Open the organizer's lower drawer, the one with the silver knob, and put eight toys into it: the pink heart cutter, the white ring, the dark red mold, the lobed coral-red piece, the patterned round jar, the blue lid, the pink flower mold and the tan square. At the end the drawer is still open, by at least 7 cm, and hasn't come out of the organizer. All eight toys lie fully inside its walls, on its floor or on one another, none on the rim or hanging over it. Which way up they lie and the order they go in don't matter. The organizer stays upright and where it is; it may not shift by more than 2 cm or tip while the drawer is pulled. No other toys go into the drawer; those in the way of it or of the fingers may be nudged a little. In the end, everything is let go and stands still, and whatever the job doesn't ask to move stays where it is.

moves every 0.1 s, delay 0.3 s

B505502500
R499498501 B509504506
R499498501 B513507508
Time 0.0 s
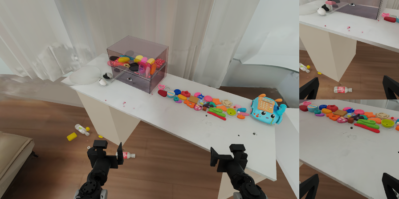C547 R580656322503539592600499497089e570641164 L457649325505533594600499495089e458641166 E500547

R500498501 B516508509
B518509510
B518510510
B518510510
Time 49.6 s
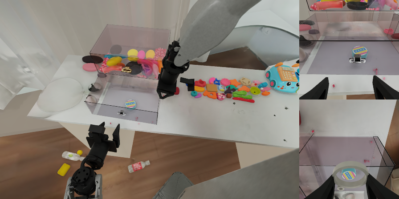C556 R504626344482598503484500401043e572481339 L456637314517525595599499483061e461645156 E455555

R470507505e477513507
R470510504e475514507
R469513504
R471515504
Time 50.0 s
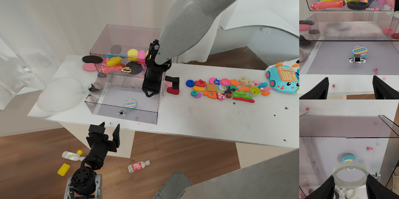C556 R490627346482598503484500401043e562484341 L456637314517525595599499483061e461645156 E455555

R471518503
R471522503
R475524502
R487531499e467518501
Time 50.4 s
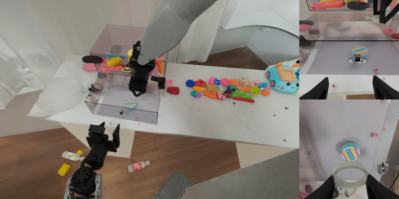C556 R477631349482598503484500401043e551489344 L456637314517525595599499483061e461645156 E455555

R495534498e470517501
R499533497
R500527496
R500522498
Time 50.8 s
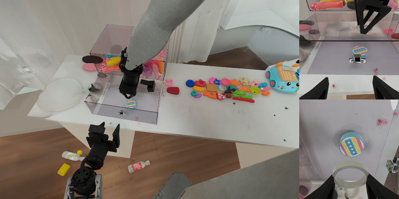C556 R470640350483598504484501401043e541495345 L456637314517525595599499483061e461645156 E455555

R499518498e481507496
R499515498e479503493
R499512497
R496510495
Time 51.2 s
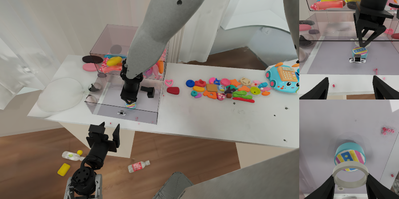C556 R470648350482598503483500401043e534500345 L456637314517525595599499483061e461645156 E455555

R499511497
R500510498e485503494
R501510498e483501492
R499509497
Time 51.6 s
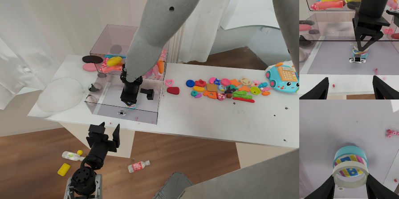C556 R469651349483599503484501401043e529501344 L456637314517525595599499483061e461645156 E455555

R495506495499499501517
R499504497499499501517
R499503498500500500512
R500503498
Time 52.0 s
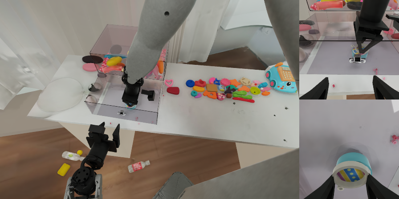C556 R470654349483599503484501401047e526501343 L456637314517525595599499483061e461645156 E455555

R500503498
R500503498
R501503498
R501503498
R500502499
hold
hold
R500502499
R500502499
R501502499
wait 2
R500477502
R500454503
R512441502
R526443500
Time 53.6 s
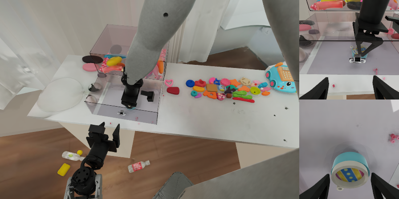C556 R470653349484599503484500401058e528498341 L456637314517525595599499483061e461645156 E455555

R540456497
R546464492e545464486
R541477492499498500500
R535488493
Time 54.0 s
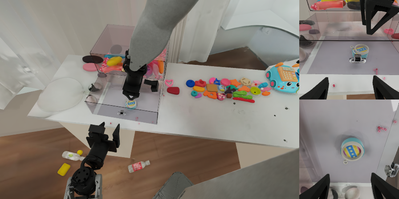C556 R479633349483598504484502401058e538484337 L456637314517525595599499483061e461645156 E455555

R530497493500498500500
R530498493500498500500
R533499493499498499500
R531498495
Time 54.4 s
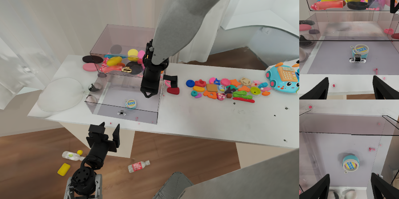C556 R495628347485599503486501401058e550476333 L456637314517525595599499483061e461645156 E455555

R530500497500498500500
R532501498500497499500
R531501499e524499500
R525505510500497499500e520505504
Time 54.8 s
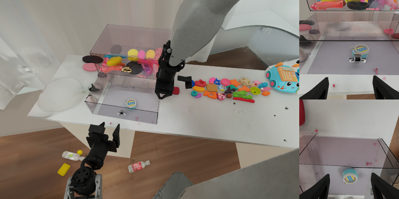C556 R509628345487599503489501401058e558473333 L456637314517525595599499483061e461645156 E455555

R520509521499496499500
R518512524499497498500
R513513528500497498500
R511515530500496498500
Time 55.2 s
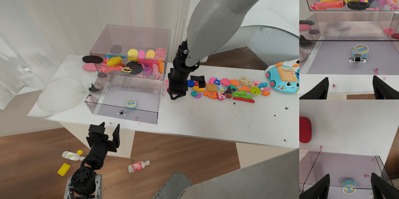C556 R521629347489599501493500400058e564474334 L456637314517525595599499483061e461645156 E455555

R509515530500497498500
R510515530500498498500
R511516531500497497500
R509515530500497497500
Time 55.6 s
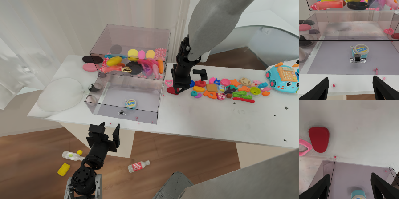C556 R526634360492600501498501400058e563478337 L456637314517525595599499483061e461645156 E455555

R509514528500497498500e505519513
R508513525499497499500e509518512
R506510516
R504514506
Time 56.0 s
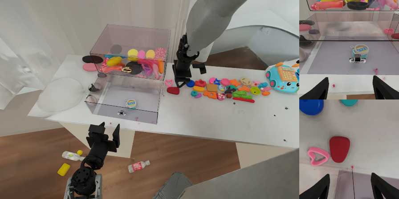C556 R529639371496600501503501400058e562484341 L456637314517525595599499483061e461645156 E455555

R500516500
R500518498
R501516498e509516509
R501513500e513514508
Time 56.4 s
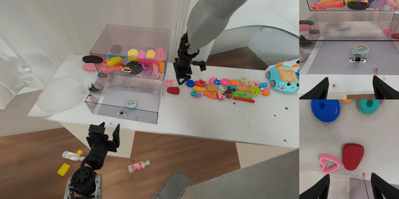C556 R531643376496600500503500400058e564489345 L456637314517525595599499483061e461645156 E455555

R502511500
R502510501
R501509501
R500509501e510511505
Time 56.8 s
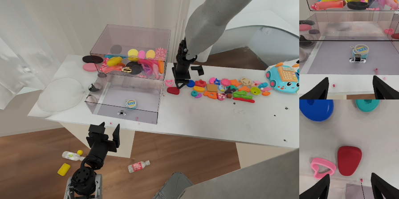C556 R531648375495600499503499400058e566493348 L456637314517525595599499483061e461645156 E455555

R500507500e512510505
R501505500
R504503501
R501502501
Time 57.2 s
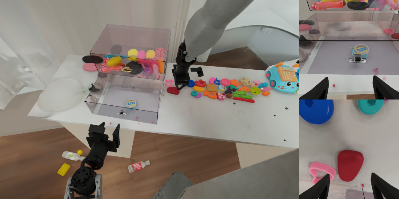C556 R530651375495600499504499400058e567496349 L456637314517525595599499483061e461645156 E455555

hold
hold
R499508502
R498515502
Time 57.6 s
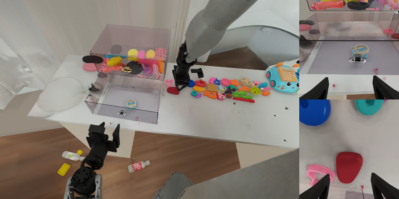C556 R531652375495600499503499400058e568498350 L456637314517525595599499483061e461645156 E455555

R499521501
R502523499
R502520499e509521508
R501517499e513519507
R502512499
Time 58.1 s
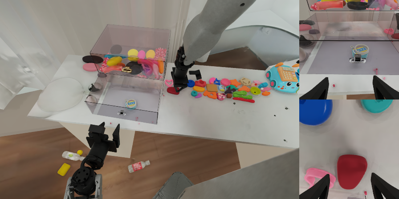C556 R530658376497600500504500400058e568502352 L456637314517525595599499483061e461645156 E455555

R503509501
R501505500500499499494
R502504500500500499494e504505501
R502504500500500500488e505505501
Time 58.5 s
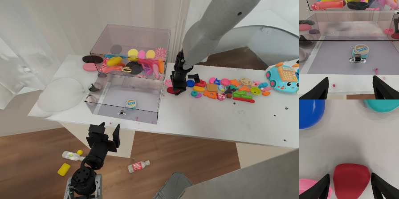C556 R530662375495600499503499400058e570507354 L456637314517525595599499483061e461645156 E455555

R502503499500500500488
R500502498500500500488
R500502499500500500488
R500502499499500500494
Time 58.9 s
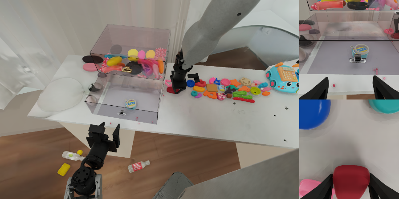C556 R530662377496600501504501400044e570508354 L456637314517525595599499483061e461645156 E455555

R501502499499500500494
R501481498500500500494
R501460498500500500504
R494447485500505500500
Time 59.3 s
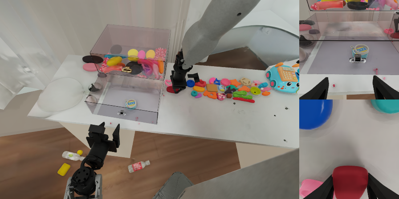C556 R530662377496600501504501400044e571506353 L456637314517525595599499483061e461645156 E455555

R486444472501511501500e530461477
R484445460501513502500e532462475
R489447454500514502500e532464474
R493462466500510501500e522474480
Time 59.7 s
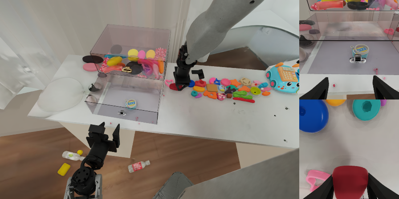C556 R531648372498600501497501400044e576497349 L456637314517525595599499483061e461645156 E455555

R495477481500506501500e513485487
R496491495
hold
hold
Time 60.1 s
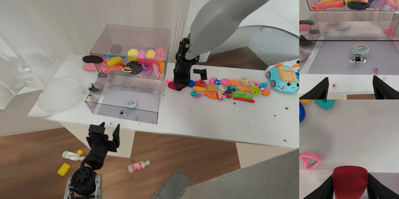C556 R527634359497600500484500401044e582488343 L456637314517525595599499483061e461645156 E455555

hold
hold
R497495487
R495489473
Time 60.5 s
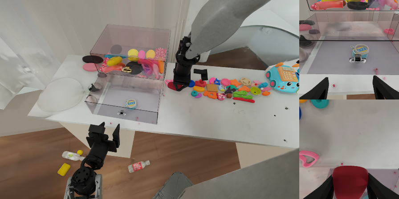C556 R527634359497600500484500401044e584486341 L456637314517525595599499483061e461645156 E455555

R494487466
R485487470
R479487474
R478489478
R475494488
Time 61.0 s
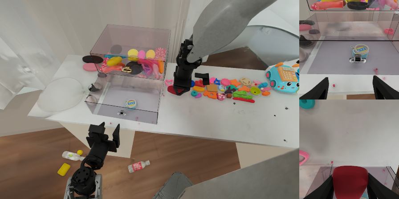C556 R525631348496600500483499401044e583483340 L456637314517525595599499483061e461645156 E455555

R469499496
R470503500
R472504505e476510508
R470504505e475510507
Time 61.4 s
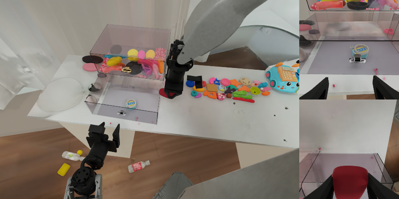C556 R512626343495600500484499401044e577482340 L456637314517525595599499483061e461645156 E455555

R470504505
R470506506
R468508505
R470509505
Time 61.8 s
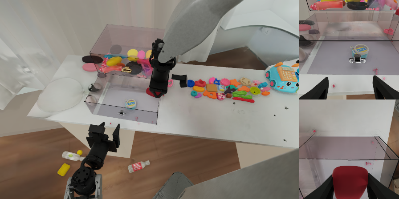C556 R500627345495600501484500401044e567485342 L456637314517525595599499483061e461645156 E455555

R472514504
R471518503
R473519502e459512499
R473520502e457511496
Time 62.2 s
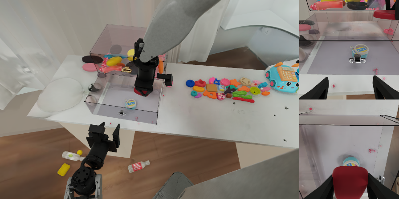C556 R487629348495600502484501401044e555488343 L456637314517525595599499483061e461645156 E455555

R469519504
R469518504
R471519501
R471520503e459514492
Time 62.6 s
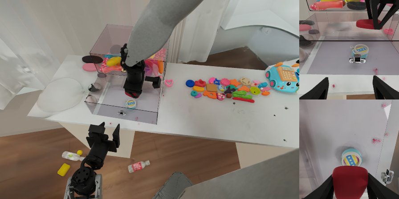C556 R475635350496600502484501401044e541493343 L456637314517525595599499483061e461645156 E455555

R472519503e458512488
R468518503
R465518501
R470519502e458514483
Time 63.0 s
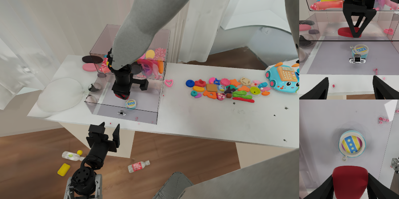C556 R464641352497600501483501401044e529499342 L456637314517525595599499483061e461645156 E455555

R474521501e427502451
R473520504e432507449
R464517500e446517456
R462514500e460522466
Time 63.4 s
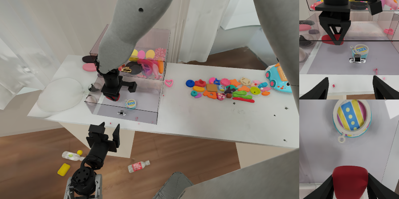C556 R454648355496600501482500402044e515504337 L456637314517525595599499483061e461646156 E455555

R473515500e476522479 L500504501
R487517499 L501505500
R497516501 L501503500
R502515501e474511473 L500503501e500511503
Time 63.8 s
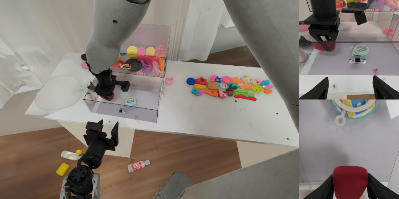C556 R449645354495600502485501401044e509501325 L463630313517525595599499483061e467644156 E455555

R498512498e480510479 L500502501
R490511489
R494510494
R501509503
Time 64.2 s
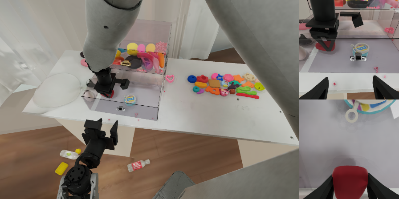C555 R448647358497600502484502401044e500502323 L460628315516526595599500484061e465645160 E455555

R502509502
R500506499500500500518
R500504499500500500518
R500502500500500500513
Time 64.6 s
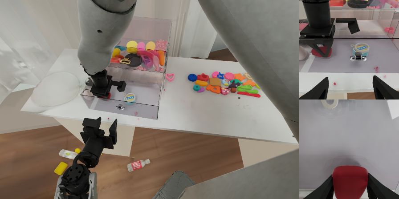C556 R446649352496600501484500401044e498504316 L460628312518526595598500482061e461647157 E455555

hold
hold
hold
hold
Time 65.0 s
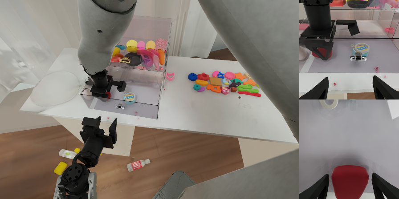C556 R446649352496600501484500401060e498504316 L460627312518525595598500482061e461647157 E455555

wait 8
R499485500e507490499
R500470500e517479503
R514454500
R531449501
R543449499e550451503
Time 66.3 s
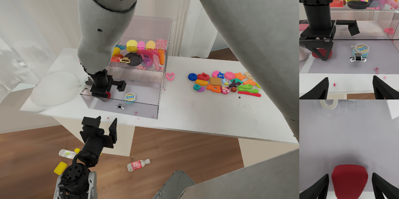C556 R446645351497600500484499401060e501500316 L460626312518525595598499482061e461647157 E455555

R543451496e555455505
R544455495e555459503
R546460494500500501500e550461496
R541475495500499503500
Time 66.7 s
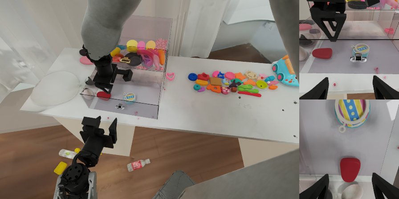C556 R458627350496600501484500401060e515484315 L460626312518525595598499482061e461647157 E455555

R537490495500499505500
R534500495500499505500
R536502493500499504500
R534499494501498505500
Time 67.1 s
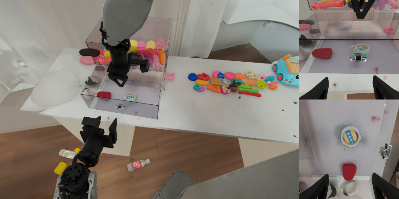C556 R475616348492600501485500401060e532472315 L460626312518525595598499482061e461647157 E455555

R531498494501498505500
R533499494500499504500e537494506
R534499494500499505500e539496507
R532499494500499505500
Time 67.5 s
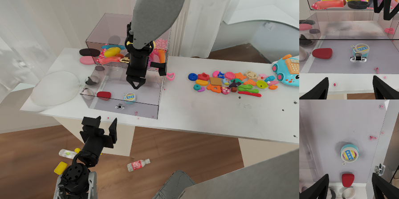C556 R489616346486599502487500401060e544468317 L460626312518525595598499482061e461647157 E455555

R532499495500498505500
R532499493500498505500
R531499493500499505500
R532501497501499505500
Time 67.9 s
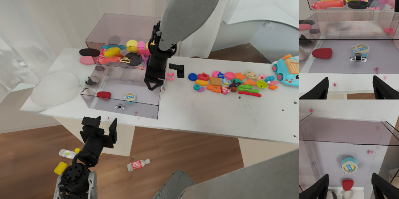C556 R503616344480598502489500401060e557466318 L460626312518525595598499482061e461647157 E455555

R533502500501498506500
R531502500500498506500e539503503
R522505513500498505500e533509509
R513508525500499505500
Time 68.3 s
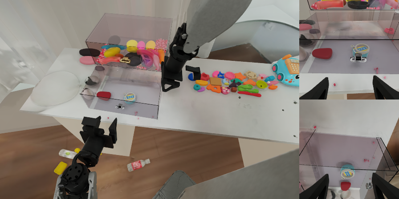C556 R517617343474596503492500400060e569465318 L460626312518525595598499482061e461647157 E455555

R510510529500499504500
R507512532
R503513533500499502500
R501512532
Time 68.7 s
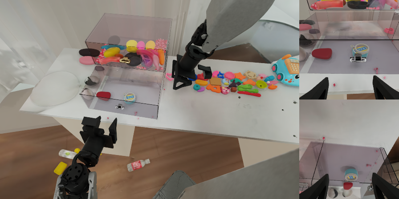C556 R525619350467595502494500400060e578468322 L460626312518525595598499482061e461647157 E455555

R503513531500500502500
R503514533500499503500e509522518
R503514532e509522518
R503514532499500502500
